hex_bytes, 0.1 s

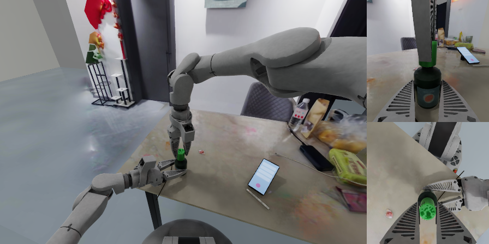R -10 498 483, 0 100 0, -93 0 -37, 42. L -13 582 482, 82 26 51, 52 0 -85, 63. Base. Camera 629, 0 56 83, 100 0 0

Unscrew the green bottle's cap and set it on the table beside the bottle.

8047FB7F9800800800BCE7FF8058007F48007FF9F4800800800
